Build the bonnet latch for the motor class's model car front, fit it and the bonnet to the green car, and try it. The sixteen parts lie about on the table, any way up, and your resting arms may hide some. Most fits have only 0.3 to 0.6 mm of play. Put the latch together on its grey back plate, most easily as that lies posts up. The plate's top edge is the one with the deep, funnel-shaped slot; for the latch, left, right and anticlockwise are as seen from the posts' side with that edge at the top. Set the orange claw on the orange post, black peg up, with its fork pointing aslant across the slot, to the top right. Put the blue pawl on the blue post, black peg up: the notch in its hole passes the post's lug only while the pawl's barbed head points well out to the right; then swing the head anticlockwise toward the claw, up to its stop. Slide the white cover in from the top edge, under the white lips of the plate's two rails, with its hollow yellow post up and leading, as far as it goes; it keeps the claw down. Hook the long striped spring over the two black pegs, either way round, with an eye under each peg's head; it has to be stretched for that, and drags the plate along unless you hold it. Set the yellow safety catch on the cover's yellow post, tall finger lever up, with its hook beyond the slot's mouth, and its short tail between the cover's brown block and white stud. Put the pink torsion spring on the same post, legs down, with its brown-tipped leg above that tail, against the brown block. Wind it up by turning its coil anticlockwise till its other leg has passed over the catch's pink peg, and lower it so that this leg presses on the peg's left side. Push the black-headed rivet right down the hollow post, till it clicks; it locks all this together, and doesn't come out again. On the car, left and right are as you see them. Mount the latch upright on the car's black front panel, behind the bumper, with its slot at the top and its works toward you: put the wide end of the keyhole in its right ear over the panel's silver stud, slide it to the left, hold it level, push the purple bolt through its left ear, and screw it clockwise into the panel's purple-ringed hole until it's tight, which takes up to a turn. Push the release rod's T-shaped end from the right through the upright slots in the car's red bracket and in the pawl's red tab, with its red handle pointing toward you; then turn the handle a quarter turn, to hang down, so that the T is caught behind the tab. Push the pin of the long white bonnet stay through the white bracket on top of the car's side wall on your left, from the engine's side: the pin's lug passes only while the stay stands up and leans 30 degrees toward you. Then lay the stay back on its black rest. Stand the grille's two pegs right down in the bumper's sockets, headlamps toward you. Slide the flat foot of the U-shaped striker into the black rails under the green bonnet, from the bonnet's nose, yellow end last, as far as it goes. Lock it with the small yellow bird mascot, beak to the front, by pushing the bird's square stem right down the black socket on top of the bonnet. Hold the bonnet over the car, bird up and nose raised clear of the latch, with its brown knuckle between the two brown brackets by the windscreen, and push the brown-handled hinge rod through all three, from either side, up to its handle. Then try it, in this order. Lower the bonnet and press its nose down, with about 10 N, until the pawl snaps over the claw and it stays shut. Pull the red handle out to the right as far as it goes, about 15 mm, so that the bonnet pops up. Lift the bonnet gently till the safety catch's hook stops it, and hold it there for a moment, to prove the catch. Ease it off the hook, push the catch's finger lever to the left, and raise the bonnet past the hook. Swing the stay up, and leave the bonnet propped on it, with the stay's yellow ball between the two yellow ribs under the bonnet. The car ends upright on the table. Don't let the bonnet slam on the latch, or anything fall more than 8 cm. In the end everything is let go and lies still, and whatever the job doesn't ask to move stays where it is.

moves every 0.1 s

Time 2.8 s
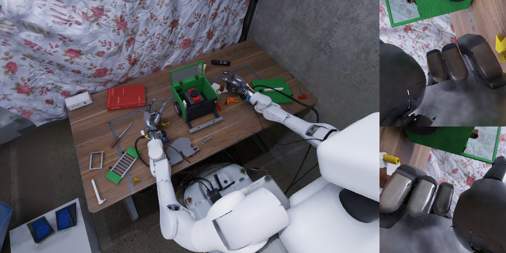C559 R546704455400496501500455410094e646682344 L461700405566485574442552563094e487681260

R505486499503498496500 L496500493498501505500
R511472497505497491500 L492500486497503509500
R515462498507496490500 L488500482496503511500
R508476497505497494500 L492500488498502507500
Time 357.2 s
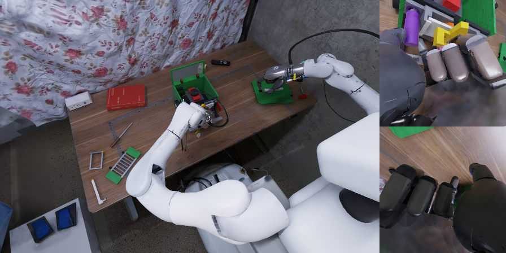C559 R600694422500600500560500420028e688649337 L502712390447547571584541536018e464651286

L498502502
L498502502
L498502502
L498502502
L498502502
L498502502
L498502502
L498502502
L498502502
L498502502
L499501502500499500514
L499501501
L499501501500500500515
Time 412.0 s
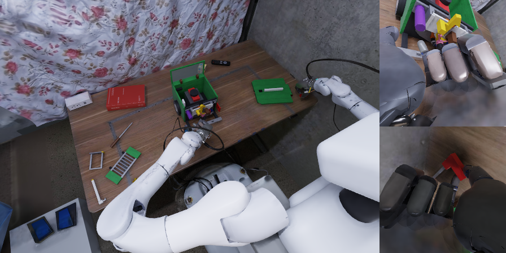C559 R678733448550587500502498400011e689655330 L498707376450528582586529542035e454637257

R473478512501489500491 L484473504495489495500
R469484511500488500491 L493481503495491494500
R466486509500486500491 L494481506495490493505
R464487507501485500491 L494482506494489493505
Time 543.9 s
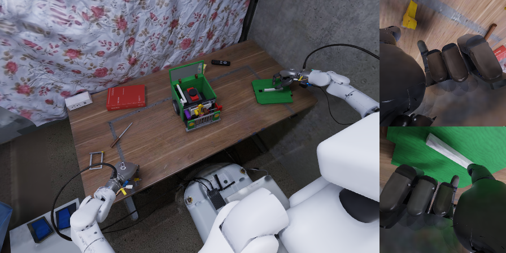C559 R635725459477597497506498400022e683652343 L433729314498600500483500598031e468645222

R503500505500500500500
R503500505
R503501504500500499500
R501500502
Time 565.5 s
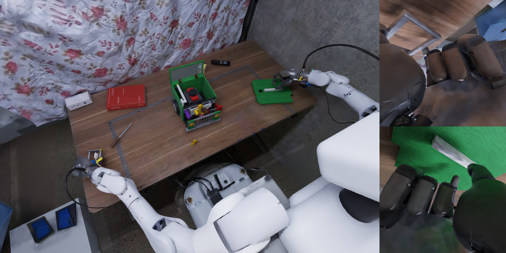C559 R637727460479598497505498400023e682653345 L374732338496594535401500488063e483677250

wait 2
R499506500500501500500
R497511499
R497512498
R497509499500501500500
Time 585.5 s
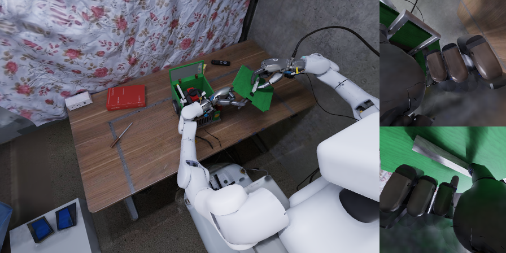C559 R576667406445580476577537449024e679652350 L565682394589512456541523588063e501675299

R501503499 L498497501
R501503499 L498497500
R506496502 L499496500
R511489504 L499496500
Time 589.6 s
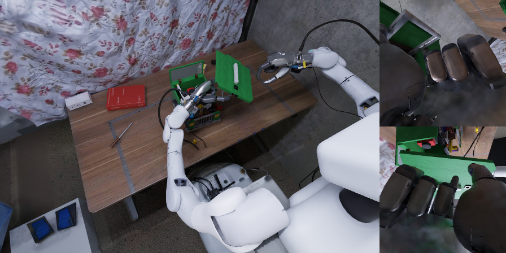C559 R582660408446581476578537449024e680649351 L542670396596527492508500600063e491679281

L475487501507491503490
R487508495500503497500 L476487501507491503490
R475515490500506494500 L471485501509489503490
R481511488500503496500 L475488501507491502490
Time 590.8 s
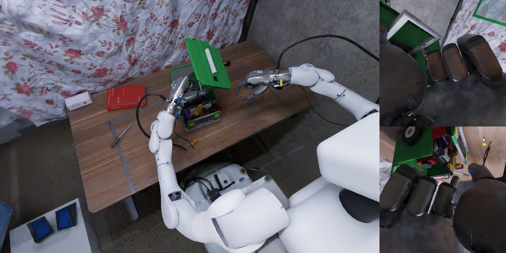C559 R561678398458590486573524437024e684654342 L516657399588533535474473593063e488680270

R484513486500502497500 L484491500505494502490
R479519487500504496500 L480490500506492502490
R473523481500504495500 L474486501508490502490
R482513487500502497500 L484490500505494502490
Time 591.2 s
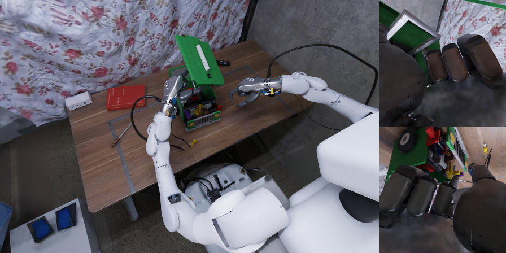C559 R553686393464593489571520433024e682657341 L507653399582533547464464586063e489681268

R482511486500502498500 L485490500505495502490e497499497
R478517488500505496500 L480488501506492502490
R473521481500504495500 L474487501507490503490
R482512486500502497500 L484492500505494502490
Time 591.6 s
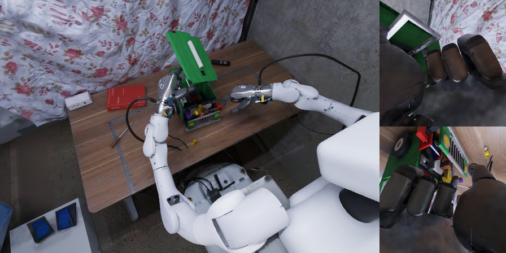C559 R546693389469595491568516428024e678661342 L500649400575531558457456579063e489681267

R481512486499502497500 L494495499
R478518487500504495500 L499499499
R472521481500504495500 L499498499
R481511485 L499498499
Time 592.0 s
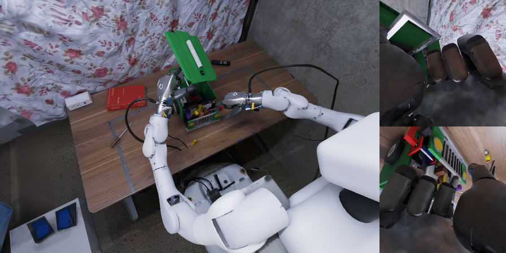C559 R538700385475597494564512424024e671667344 L500649400575531559457455578063e489681267

R481512484499502498500 L499498499
R478518487500504495500 L498498499
R471522479499504495500 L498497499
R480512485 L499498500
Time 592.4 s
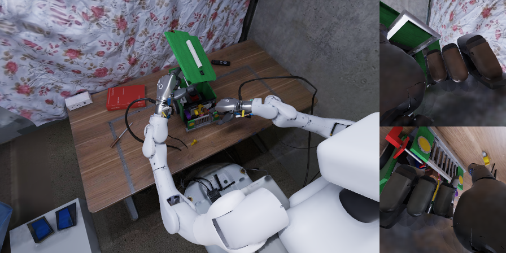C559 R530707380480598496561509421024e661675344 L500649400575531559457455578063e489681267

R481514485499501497500
R479519488501504495500
R472523481500504495500
R481515485499502497500
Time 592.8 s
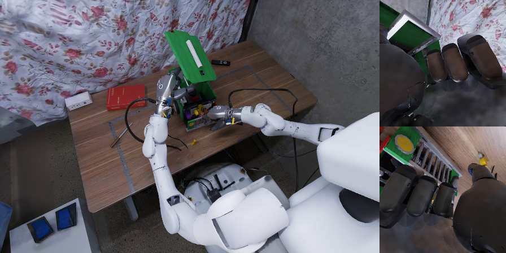C559 R523714375486599497557506418024e650681343 L500649400575531559457455578063e489681267

R482515486499502496500
R479519488500504495500
R474521482499504495500
R483515487499502497500
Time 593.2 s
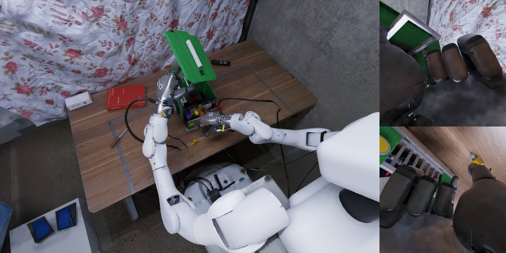C559 R515721371492600498552502415024e638685341 L499649400575531559457455578063e489681267

R485512490500502497500
R487512493501503497500
R486511490500502497500
R490510492
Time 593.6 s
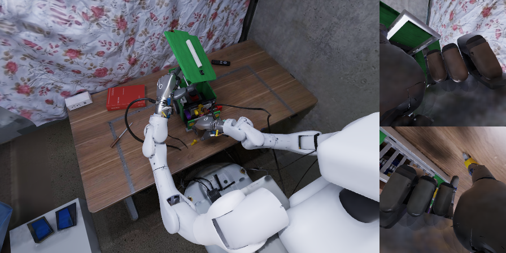C559 R510725368496600498549501413024e631687339 L499649400575530559457455578063e489681267

R491507495500501498500
R493506497
R494504497
R495504497500501499500
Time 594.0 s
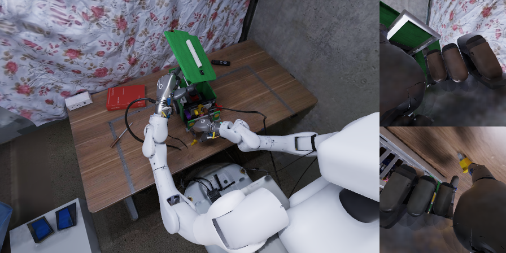C559 R508727367498600498549500413024e627687338 L499649400575530559457455578063e489681267

R494504497
R494505496500501499500
R496503499
R498501499
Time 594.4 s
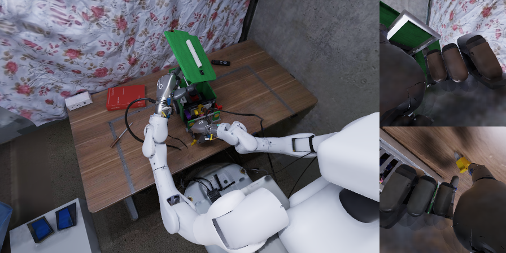C559 R506729366499600498547499412025e624688337 L499649400575530559457455578063e489681267

hold
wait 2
R499506501
R499510502
R500512502
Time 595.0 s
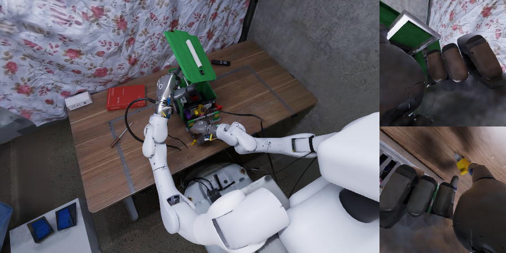C559 R506731366499600499547499412025e624688336 L499649400575530559457455578063e489681267

R500510501
R500509501
R499508500
R500508500
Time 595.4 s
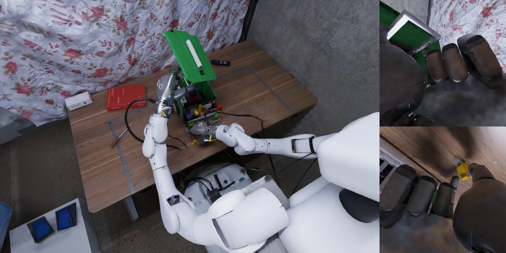C559 R506735367499600499547499412025e625688335 L499649400575530559457455578063e489681267

R500508500
R500506500
R500503499
hold
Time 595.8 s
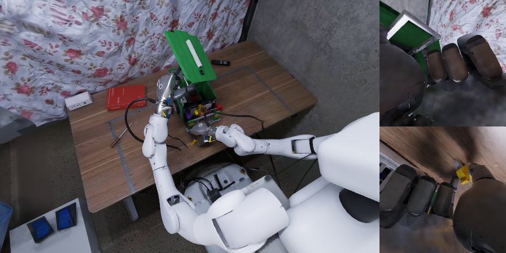C559 R506736367499600499547499412025e625689335 L499649400575530559457455578063e489681267

R499500499500500501474
R499500500500500501474
R500501500500500500493
R500500500500500500493
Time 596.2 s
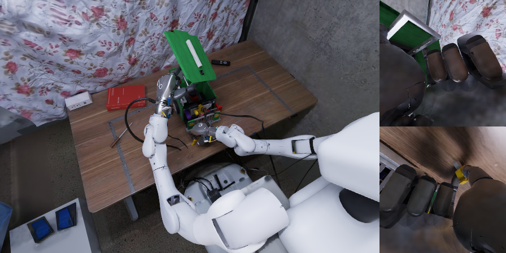C559 R506736367498600499547500412009e625689335 L499648400575530559457455578063e489681267

R500500499500500500493
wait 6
R499485499500500501493
R499470498500500503493
R497475500500500503493
R495484499499500510493
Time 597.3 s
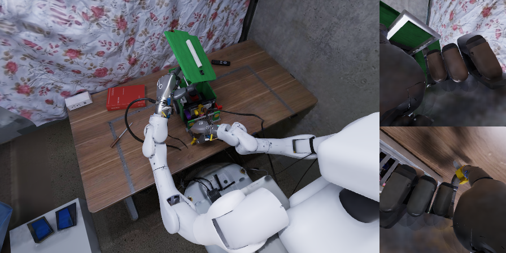C559 R504728365493600498547501412009e626689334 L499648400575530559457455578063e489681267

R492486495499501517493
R495485493499501519493
R496485492498500519493
R499482498498501519493
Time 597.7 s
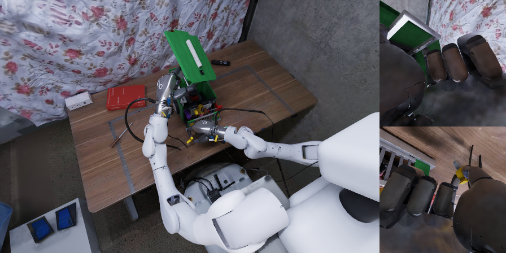C559 R501721363466594496545513412009e636691327 L499648400575530559457455578063e489681267

R501480501498501519493
R503478504498501519493
R504477507498501519493
R507475511498502519493
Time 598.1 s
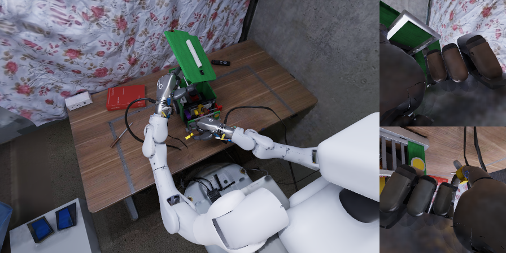C559 R500710363441580494539522411009e645690321 L499648400575530559457455578063e489681267

R509473514497502519493
R512473517497502519493
R514473519497502518493
R511485514498502510493
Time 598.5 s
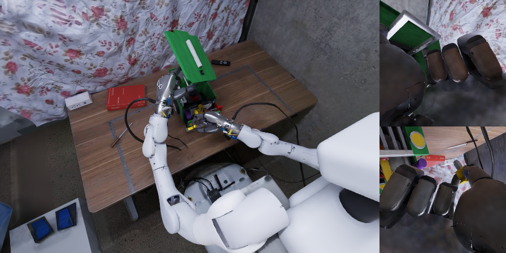C559 R504699369422562492531527409009e651689318 L499648400575530559457455578063e489681267

R512485514498502510493
R514477515496502514493
R514482516497502511493
R516483517496502510493e509496502
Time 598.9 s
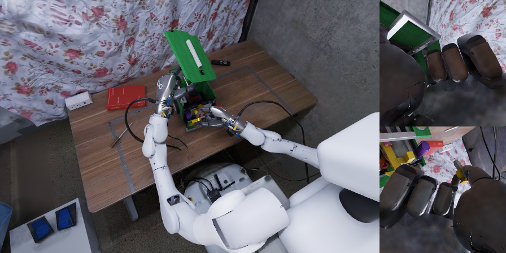C559 R509691373412547490525526407009e654688317 L499648400575530559457455578063e489681267

R519478518495503512493
R518479518496503511493
R520481517495503510493
R523480519494504511493
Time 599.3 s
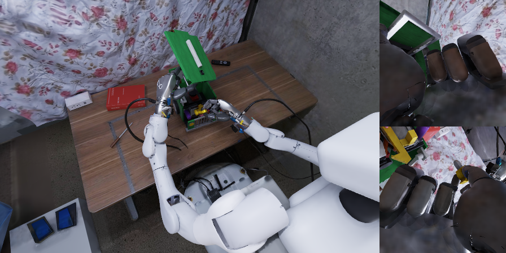C559 R516682380406532491517522404009e657687316 L499648400575530559457455578063e489681267

R523479519494504511493
R524480519493504510493
R526480519493504509493
R528479518493504510493
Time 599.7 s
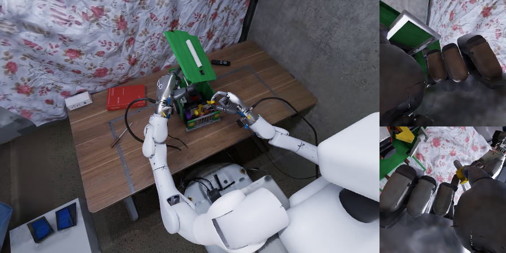C559 R524675386402519493510515402009e659687313 L499648400575530559457455578063e489681267

R518487511496503506493
R518488511495504505493
R524483514492505507493
R529481517491505508493
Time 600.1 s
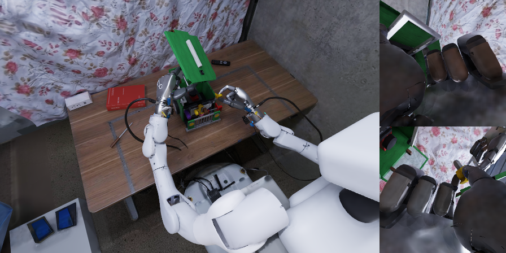C559 R534668392400507497503504400009e662686309 L499648400575530559457455578063e489681267

R519488511495503505493
R520489509495504504493
R526486512491505506493
R531483514490506507493
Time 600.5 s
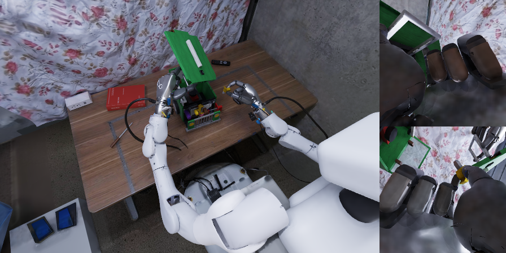C559 R543663396400498502498493400009e665684304 L499648400575530559457455578063e489681267

R533484513490507506493
R534484513490507505493
R532485511490507504493
R533486510489508504493
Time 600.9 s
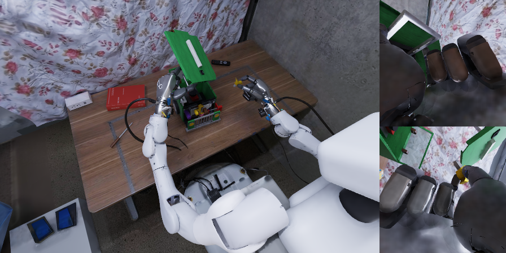C559 R554658401401493511491479403009e668682297 L499648400575530559457455578063e489681267

R534486509488508504493
R530487508490507503493e508492486
R531487508490507503493e507492487
R534487507488508502493
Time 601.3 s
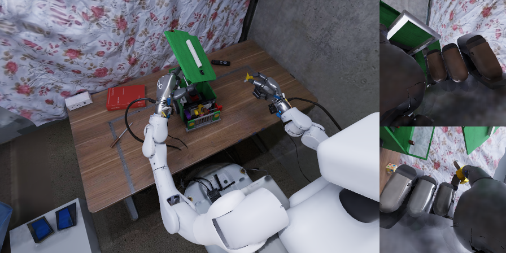C559 R568654404403491524482460410009e670679290 L499648400575530559457455578063e489681266

R530488506491507502493
R516495502495505501493 L514500494498496500490
R506506500495504500493 L527500487497492500490
R500509498495503501493 L536501481497491500490
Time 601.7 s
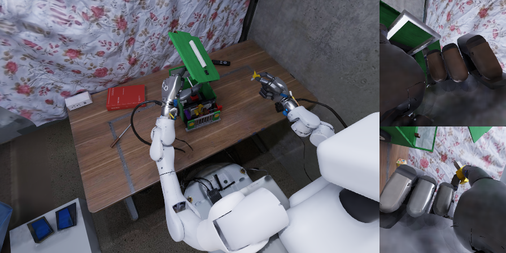C559 R574653405405492531476451416009e670678287 L506648397570532564451457576063e495684260

R499504499497502501493 L534508482499491501490
L533514482501491501490
L534519484501491501490
L533523485502491501490
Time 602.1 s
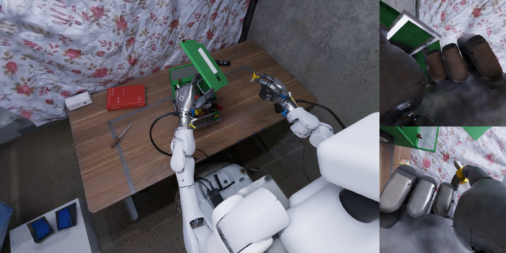C559 R573654405406492532476450417009e669679286 L518653391559533574442453567063e509689247

L531525486504492500490
L530528486504493500490
Re505498503 L532528493504493500490
Re505498503 L533527499504494500490
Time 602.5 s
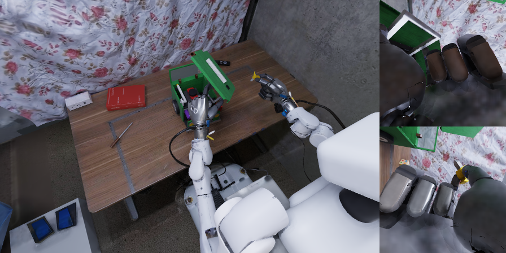C559 R574654405406492533476450417009e669679287 L528662387549527583435448555063e522690241

L530524502503495500490
L530518509501496500490
L532513516500496500490
L533508518501497500490
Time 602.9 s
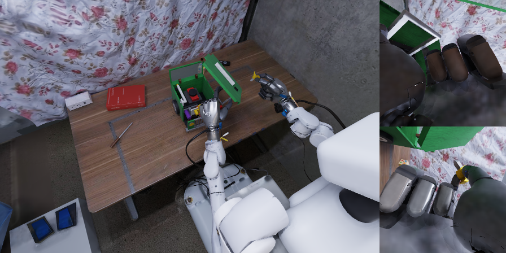C559 R573654405406492532476450417009e670679287 L540669392542525587432446549063e530690243

L523504512
L518503510500499500490
L516504510500497500490
L517503509
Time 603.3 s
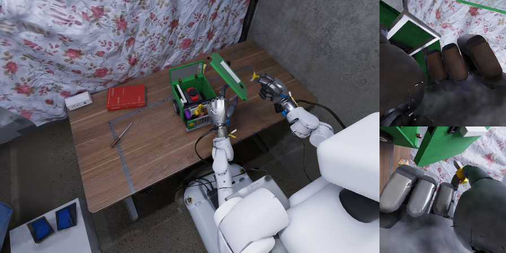C559 R573654405406492532476450417009e670678287 L546670396540525588430446547063e535690247

L515503507e503500508
L511502506501499500490
L510502505
L510502505
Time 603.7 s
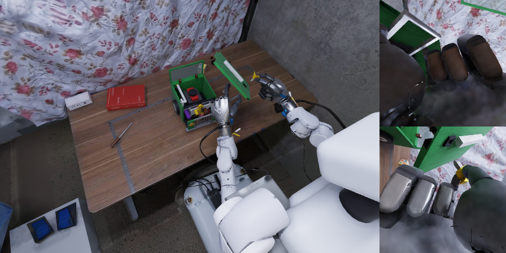C559 R573654405406492532476450417009e670678287 L550671398539524589430445546063e537690250

Re505497503 L509501504500499500490
Re505497503 L508501504
L508501504
L506501502
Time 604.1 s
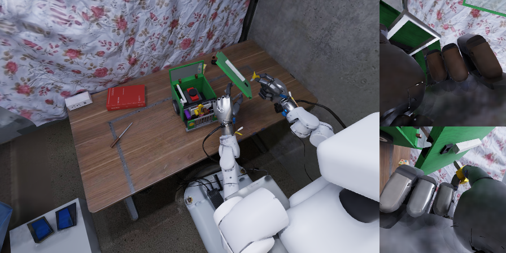C559 R573654405406492532476450417009e671678288 L552672400538524589429446545063e538690251

L504500500
L502500500
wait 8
R499503499
R497505498499500500493
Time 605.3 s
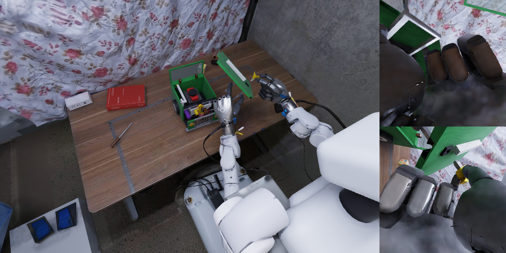C559 R573654405406492533476450417009e671678288 L553672400538524589429445545063e538690252

R496506498
R496505498499501499493
R496506499
R495504498499500500493
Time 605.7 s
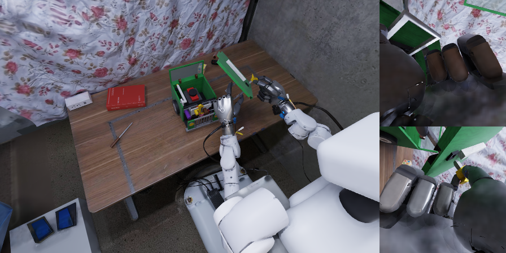C559 R572657404406493534474449418009e670678288 L553672400538524589429445545063e538690252

R497502499
hold
hold
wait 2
R498500500499501500493
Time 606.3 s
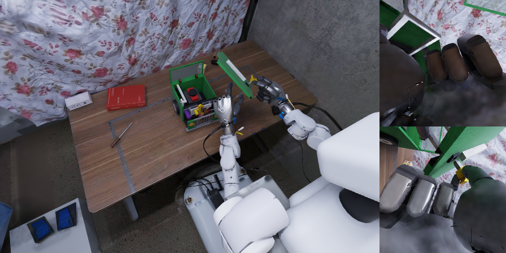C559 R572657404406494534474448419009e670679288 L553672400538524589429445545063e538690252

R497501500
R497500499
hold
R499501500
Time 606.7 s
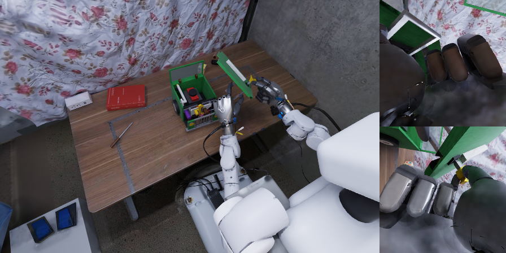C559 R571658404406494534474448419009e669679288 L553672400538524589429445545063e538690252

R499501501
R499500501
R499499500
R499501499
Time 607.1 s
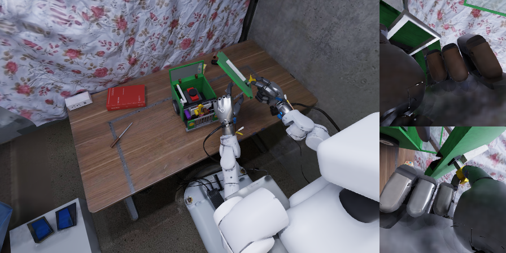C559 R570658404406494535473448419009e669679288 L553672400538524589429445545063e538690252

R500501499
R499502500
R499502500
hold
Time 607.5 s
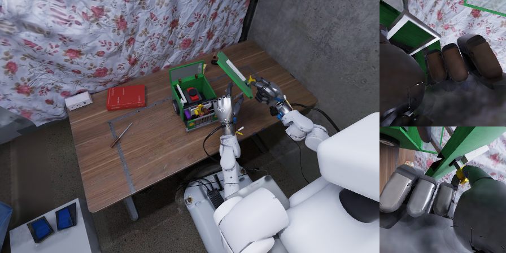C559 R570658404406494535473447419009e669679288 L553672400538524589429446545063e538690252

R499500499
R498501499
R497502499
R498501499
